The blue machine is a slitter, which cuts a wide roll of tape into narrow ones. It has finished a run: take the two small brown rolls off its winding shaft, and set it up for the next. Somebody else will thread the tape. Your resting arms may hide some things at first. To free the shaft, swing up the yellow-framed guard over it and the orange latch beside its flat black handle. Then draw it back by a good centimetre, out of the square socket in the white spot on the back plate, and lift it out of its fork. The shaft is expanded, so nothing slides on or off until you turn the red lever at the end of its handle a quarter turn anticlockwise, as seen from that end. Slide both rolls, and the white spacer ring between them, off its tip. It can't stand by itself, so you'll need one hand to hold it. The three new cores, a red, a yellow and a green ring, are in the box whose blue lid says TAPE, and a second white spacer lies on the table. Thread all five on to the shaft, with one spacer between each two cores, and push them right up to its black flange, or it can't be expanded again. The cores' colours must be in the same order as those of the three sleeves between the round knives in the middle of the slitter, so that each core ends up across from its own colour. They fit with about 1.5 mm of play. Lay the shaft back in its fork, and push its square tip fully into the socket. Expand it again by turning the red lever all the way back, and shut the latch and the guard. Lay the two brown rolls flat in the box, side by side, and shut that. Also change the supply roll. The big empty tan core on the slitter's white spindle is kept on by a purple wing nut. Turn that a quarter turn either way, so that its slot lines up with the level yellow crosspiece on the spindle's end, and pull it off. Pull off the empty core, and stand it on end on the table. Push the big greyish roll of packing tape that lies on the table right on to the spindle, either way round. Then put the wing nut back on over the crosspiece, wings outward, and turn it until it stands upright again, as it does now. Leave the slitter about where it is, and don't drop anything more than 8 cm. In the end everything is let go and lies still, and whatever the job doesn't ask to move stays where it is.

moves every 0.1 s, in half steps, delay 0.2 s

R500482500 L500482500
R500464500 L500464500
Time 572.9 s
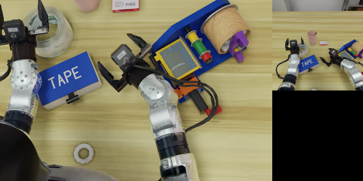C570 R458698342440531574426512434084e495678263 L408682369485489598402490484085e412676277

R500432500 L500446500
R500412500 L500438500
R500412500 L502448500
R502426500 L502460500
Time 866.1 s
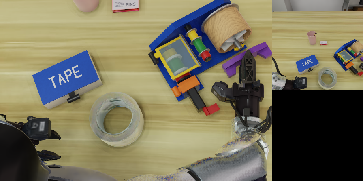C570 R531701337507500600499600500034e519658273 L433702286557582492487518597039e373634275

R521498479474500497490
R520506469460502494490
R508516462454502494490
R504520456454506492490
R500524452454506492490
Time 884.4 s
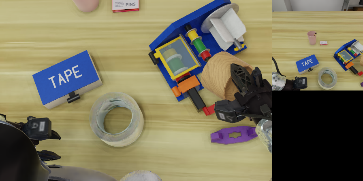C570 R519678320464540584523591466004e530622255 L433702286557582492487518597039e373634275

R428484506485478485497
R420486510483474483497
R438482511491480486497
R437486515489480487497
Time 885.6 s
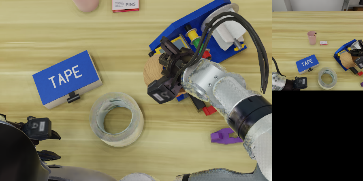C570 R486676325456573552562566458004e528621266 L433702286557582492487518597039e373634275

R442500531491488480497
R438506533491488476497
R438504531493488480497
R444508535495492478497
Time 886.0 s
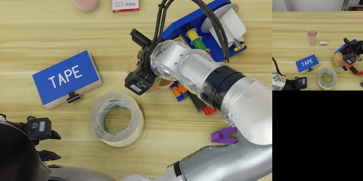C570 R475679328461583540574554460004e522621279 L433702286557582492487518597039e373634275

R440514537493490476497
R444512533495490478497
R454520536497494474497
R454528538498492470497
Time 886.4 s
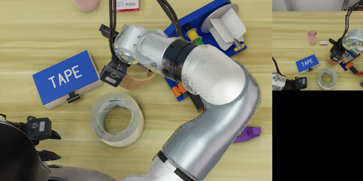C570 R465684333472591531585539463004e511623292 L433702286557582492487518597039e373634275

R458522532501492476497
R472520537505496476497
R476522533505496476497
R471526530505494476497
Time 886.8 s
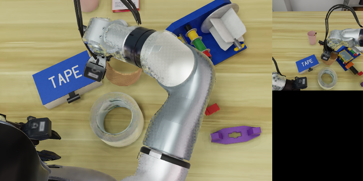C570 R458691337486595526591523467004e497627299 L433702286557582492487518597039e373634275

R487512525505498482497
R489508521507498486497
R489508519507498488497
R487512515505496488497
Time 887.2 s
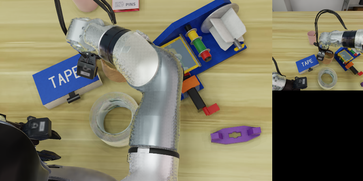C570 R454697341498596527595511469004e486631301 L433702286557582492487518597039e373634275

R491506516505498488497
R493504514505498490497
R493504512506498492497
R493504510506498492497
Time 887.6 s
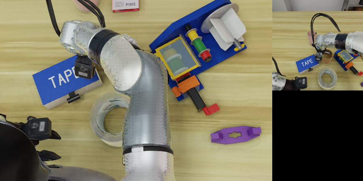C570 R453700342504596529596505471004e481634301 L433702286557582492487518597040e373634275

R491504511505498490497
R493498510506498492497
R496494508504498496497
R498492506
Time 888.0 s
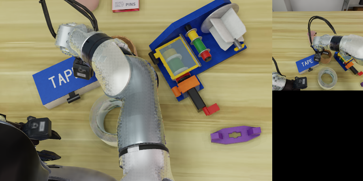C570 R452702343508595530596501472004e477637300 L433702286557582492487518597040e373634275

R496492504
R496492504
R494492502
R494492502
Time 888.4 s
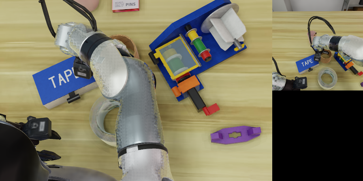C570 R452702344509595531596500472004e476637300 L433702286557582492487518597040e373634275

R494492502
R496494502
hold
hold
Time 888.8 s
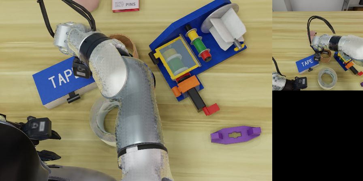C570 R452702344509595531596500473004e476637300 L433702286557582492487518597040e373634275

hold
R498510500
R498518500
R502522502
R506520502
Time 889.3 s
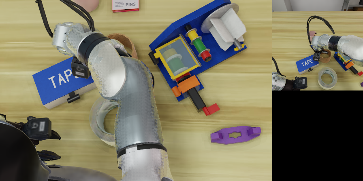C570 R451702344509594532596500473004e475637300 L433702286557582492487518597040e373634275

R506520502
R506522500
R506522500
R506516500
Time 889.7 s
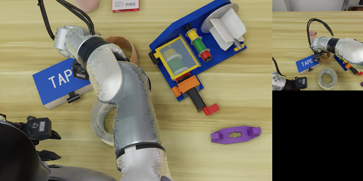C570 R451705344509594532596500473004e474640299 L433702286557582492487518597040e373634275

R506510500
R506506500
R504508498
R504508498
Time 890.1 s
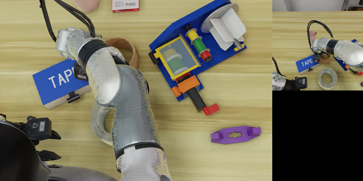C570 R451707344509594532596500473004e473641299 L433702286557582492487518597040e373634275

R504506498
R504506498
R504506498
R504506498
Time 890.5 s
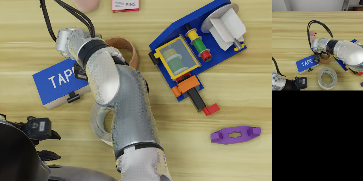C570 R451707345509594532596500473004e473642299 L433702286557582492487518597040e373634275

R504506496
R502506496
R502506496
R504504496
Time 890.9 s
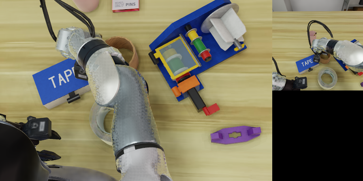C570 R451707345509594533596500473004e473642299 L433702286557582492487518597040e373634275

R502504496
R502506496500502500514 L490498497
R502506498500502500514 L480498493500498500500
R500492498500500500510 L463496488502496502500
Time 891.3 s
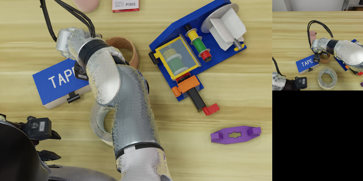C570 R451707345509594533596500473005e473641299 L433702286557582492487518597040e373634275

R498474504 L455494482
R494464502 L469494486
R492462500 L489496491
R492466498
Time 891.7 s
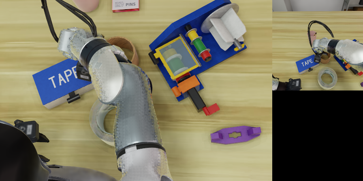C570 R452705344510594532596499473017e475640299 L426701284556583494484518597040e372630270

R490470499
R490474499
R492474498500502502500
R493478488500508502500
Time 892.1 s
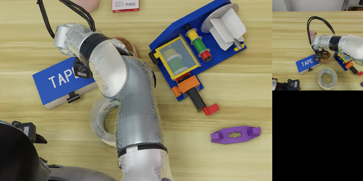C570 R452701344510594532596499473017e476636300 L426700284557582494485517597040e371629269

R491480480498512504500
R490482468498518504500
R488482461498522504500
R489486442496530504500
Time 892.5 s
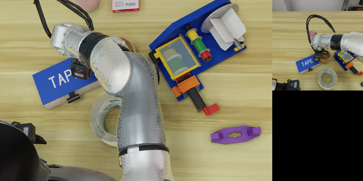C570 R452699342512594531595498468017e478634301 L426700284556582494485517597040e371629269

R490488430496534506500
R494492422496538506500
R494494424498536506500
R495496436498530506500
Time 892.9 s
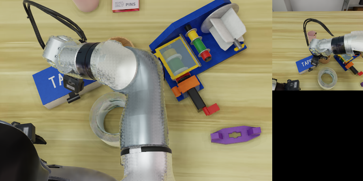C570 R452698332516595526588498452017e480631301 L426701284556582494485518597040e371629269

R495496450500524506500
R496498460500518504500
R496500466500516504500
R492500470498512504500
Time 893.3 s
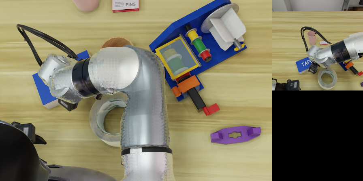C570 R453698321519596522578499437017e480631301 L426701284556582494485518597040e371629269

R493500474498508506500
R491500478498506506500
R493500480500506504500
R493498480500508504500
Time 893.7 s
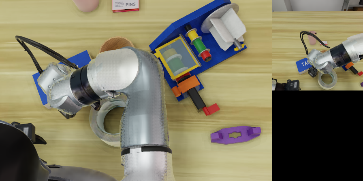C570 R454699316520596520573499431017e480632301 L426701284556582494485518597040e371629269

R493498480500506504500
R491498486
R489496491
R490496495
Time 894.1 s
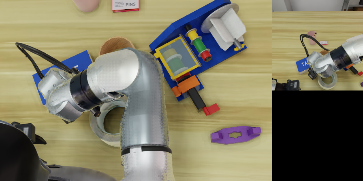C570 R454700314521596519570499428017e480632301 L426701284556582494485518597040e371629269

R492496494
R490496497
R490496497
R494496498
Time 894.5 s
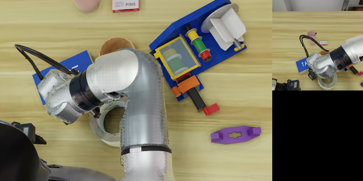C570 R454700313521596519569499428017e480633301 L426701284556582494485518597040e371629269

R496498498
hold
hold
hold
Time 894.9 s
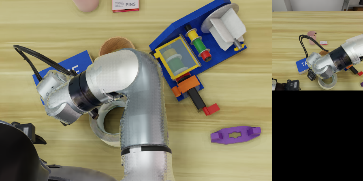C570 R453699313519596519570500428017e479633301 L426701284556582494485518597040e371629269

hold
R500512500
R500526500
R502534502
R502530506
R500524506
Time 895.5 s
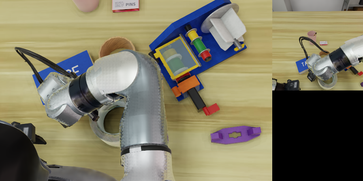C570 R452702312519597518570500428017e479634301 L426701284556582494485518597040e371629269

R504520502
R510524493
R509530489492500496500
R511534487492500496500
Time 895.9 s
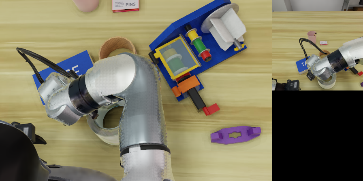C570 R451703315517596522570504428017e478636301 L426701284556582494485518597040e371629269

R513538481490500495500
R517538473488500493500
R519532471486500493500
R518528467484500491500
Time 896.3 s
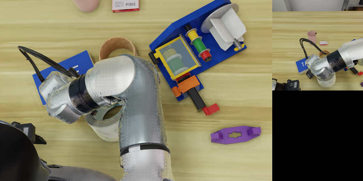C570 R450705318515595526569509429019e478637301 L426701284556582494485518597040e371629269

R509518480490500497500
R511518479490500495500
R511516479490500497500
R511516479490500497500
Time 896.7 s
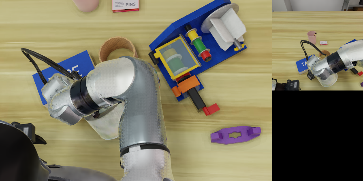C570 R451707316517596523569505428019e478638300 L426701284556582494485518597040e371629269

R511516479490500497500
R511516479490500495500
R511518479490500495500
R511516479490500497500
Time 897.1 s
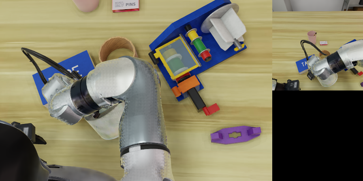C570 R451707316517596523569505428019e478638300 L426701284556582494485518597040e371629269

R511516479490500497500
R511516479490500497500
R511516479492500494500
R511516479492500494500
R511512479492500494523
R511506477490500497523
R509500482492500496513
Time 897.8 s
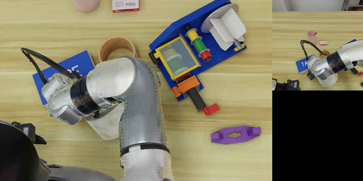C570 R451707316517596522569504428024e478638300 L426701284556582494485518597040e371629269

R507496488
R509496489
R513500489
R515502487
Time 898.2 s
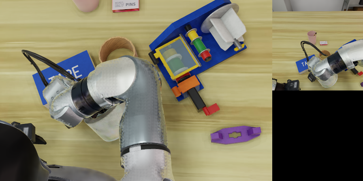C570 R452707313518596519569501428042e478638300 L426701284556582494485518597040e371629269

R515504485
R517506483
R519506481
R517508483
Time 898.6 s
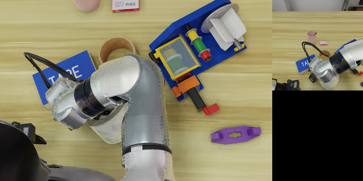C570 R454706312518596520569502428042e480638301 L426701284556582494485518597040e371629269

R517508483
R517508483
R517508485
R511508487
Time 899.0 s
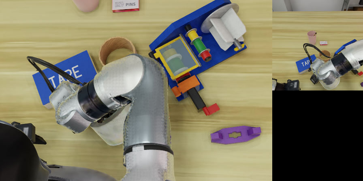C570 R456706310518596520569502428042e481638301 L426701284556582494485518597040e371629269

R509506489
R507506490
R507506490
R508506492
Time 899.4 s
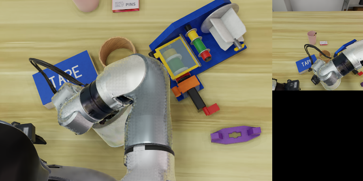C570 R457707310518596520569502428042e482638301 L426701284556582494485518597040e371629269

R506506492
R504504494
hold
hold
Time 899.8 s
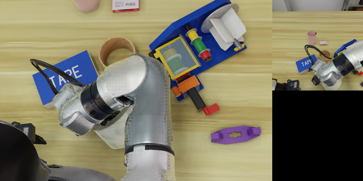C570 R457707309519596519569500428042e482638301 L426701284556582494485518597040e371629269

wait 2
R496498502
R494494504
R494492508
R493490510
R491490512
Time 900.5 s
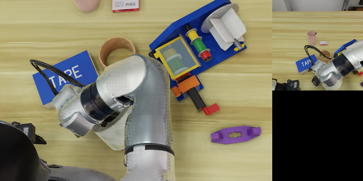C570 R458707308520597517570498428042e482638301 L426701284556582494485518597040e371629269

R491490512
R491492514506500504500
R491492516506500504500
R491492514506500504500
